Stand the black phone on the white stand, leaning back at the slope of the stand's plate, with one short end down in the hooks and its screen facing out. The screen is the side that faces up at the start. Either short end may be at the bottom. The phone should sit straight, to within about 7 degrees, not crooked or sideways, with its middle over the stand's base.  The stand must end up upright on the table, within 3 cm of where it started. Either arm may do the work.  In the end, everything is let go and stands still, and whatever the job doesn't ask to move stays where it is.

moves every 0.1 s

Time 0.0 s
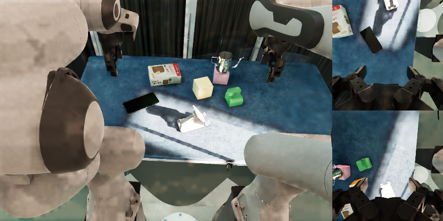C550 R584644410502600502495502400085e577562290 L459643417500600504495504400085e454563295

L504509508500497497500
L508518516499495495500
L513536528499492491500
L517545534499489489500
L517549535501488488500
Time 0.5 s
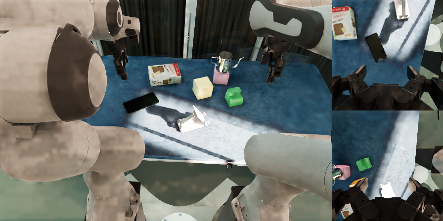C550 R584644410502600502495502400085e577562290 L464658428513599504510502401085e454557313

L516550532501488488500
L515551528502488488500
L514553526502488488500
L512555523503488488500
L510556521504489488500
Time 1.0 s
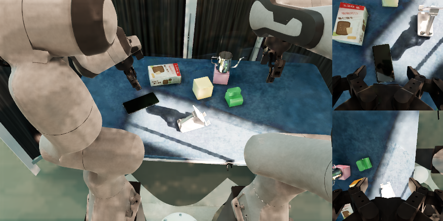C550 R584644410502600502495502400085e577562290 L471686441532594512533501405085e454555342

L508555517504490488500
L505534511503494493500
L504531510503493493500
L503518507503494495500
L502532503503496495500
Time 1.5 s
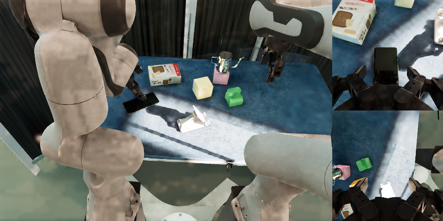C550 R584644410502600502495502400085e577562290 L473703445542589520544500410085e459559362

L502534505502495496500
L501530506502497497500
L501525502
L502507503
hold
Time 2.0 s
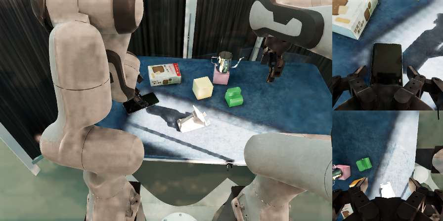C550 R584644410502600502495502400085e577562290 L474715447544587523547500412085e461565374

hold
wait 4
L500503500
L501506500
L502509500
L502508501
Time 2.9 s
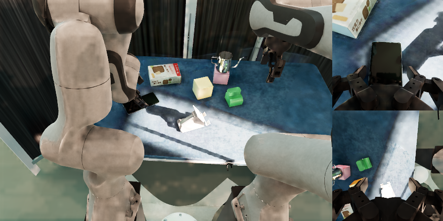C550 R584644410502600502495502400085e577562290 L474717446544587523547499412085e462566375

L500507502
L499507502
L500508501
L501508501
L501507502
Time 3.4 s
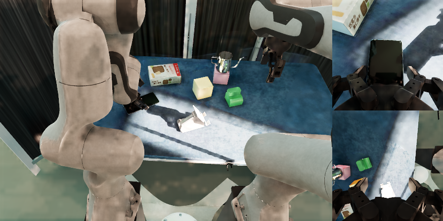C550 R584644410502600502495502400085e577562290 L474720446544587523547499412085e462568378

L499505502
L500506502
L500507501
L500509501
L500500500
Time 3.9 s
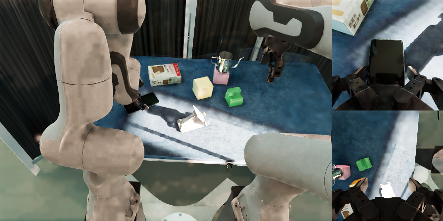C550 R584644410502600502495502400085e577562290 L474721446544587524548500412085e462569379

hold
L500499499
hold
hold
hold
L500500500500500500460
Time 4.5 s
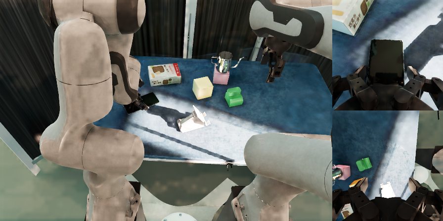C550 R584644410502600502495502400085e577562290 L474721446544587523547500412083e462568379

L500499500500500500460
L501499499500500499460
L502501498500500499460
L501496499500500500460
L501492499500500500460
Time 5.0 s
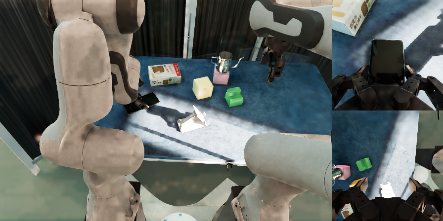C550 R584644410502600502495502400085e577562290 L474719446544587524547500412074e462567376

L503479499499500501490
L505470499499501502490
L510463496496502507490
L514463494494503511490
L518467493493503513490
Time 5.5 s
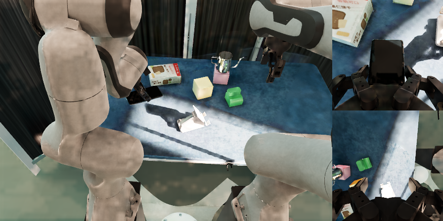C550 R584644410502600502495502400085e577562290 L480703445535592517544500410074e462560362

L519471493494502512490
L518475491494502512490
L522474491494503513490
L531473488493503515490
L535473487492503517490
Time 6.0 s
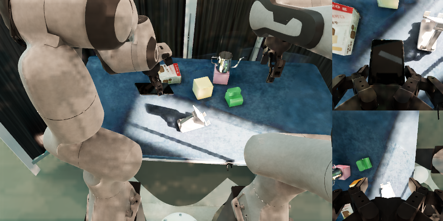C550 R584644410502600502495502400085e577562290 L493690439512599506538500408074e461556349

L543475486492504518490
L546477486492504519490
L548483484493504520490
L550488483493504520490
L550496482493504520490
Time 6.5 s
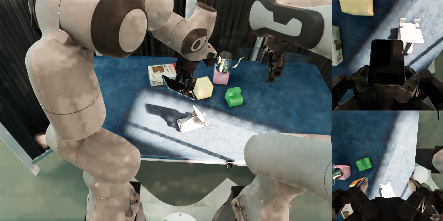C550 R584644410502600502495502400085e577562290 L518681429478597493530500405074e469558352

L549501482493504520490
L543515481495503517490
L539525480496502514490
L518533484498501507490
L504533490
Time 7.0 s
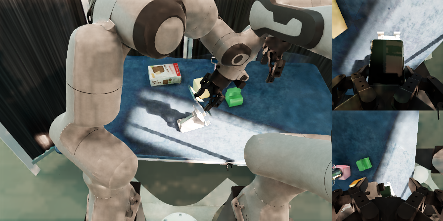C550 R584644410502600502495502400085e577562290 L536692418455589488525500403074e486567365

L493524496
L493517497
L499508499
L500502501
hold
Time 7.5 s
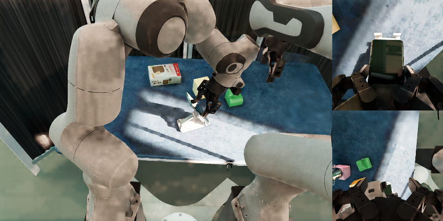C550 R584644410502600502495502400085e577562290 L534698417456589488526500403074e486568366

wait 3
L498502500
L498505499
L498507499500499499490
L500509500
L500509500
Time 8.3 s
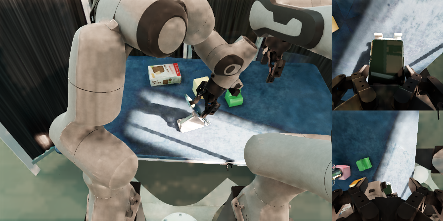C550 R584644410502600502495502400085e577562290 L533700417457589488526500403074e486568367

L501506499
L502505500
L502504501
L503506501
L504506501
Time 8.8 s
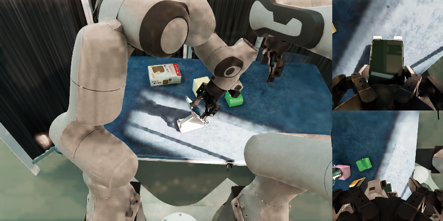C550 R584644410502600502495502400085e577562290 L534703417457589488526500404074e487570368

L503504501
L502502501
L500500500
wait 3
L500500500500500500514
L500500500500500500510
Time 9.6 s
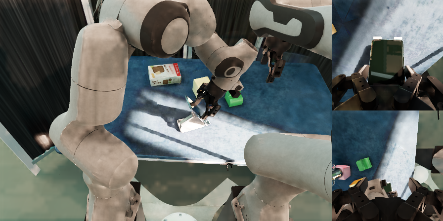C550 R584644410502600502495502400085e577562290 L534703417457589488526500404077e488570368

L500500500500500500510
L500500500500500500505
L501498500
L502496500
L505486501
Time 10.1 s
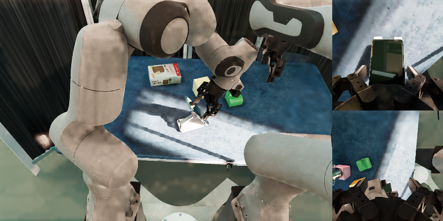C550 R584644410502600502495502400085e577562290 L535702417457589488526500404085e487569367

L507479501500500498500
L509467501502500493500
L508462501503500488500
L505467500502500488500
L503476499501500491500
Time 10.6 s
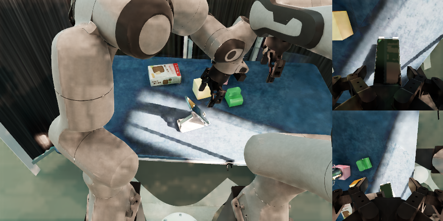C550 R584644410502600502495502400085e577562290 L538685419470595492526500404085e479562358

L503493499500500496500
L502500499
L500502499
hold
hold
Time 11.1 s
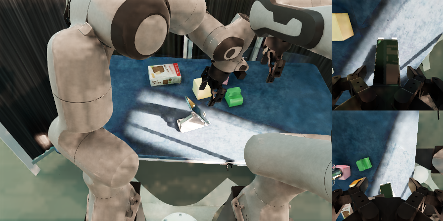C550 R584644410502600502495502400085e577562290 L539684418472596492526500403085e478561357

hold
hold
hold
hold
hold
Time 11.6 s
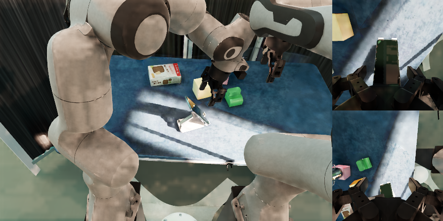C550 R584644410502600502495502400085e577562290 L539684418472596492526500403085e478561357

hold
hold
hold
hold
hold
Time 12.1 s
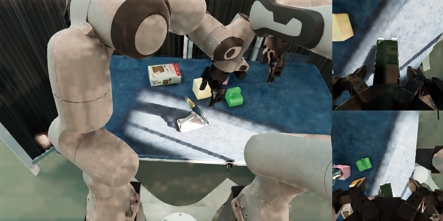C550 R584644410502600502495502400085e577562290 L539684418472596492526500403085e478561357

done
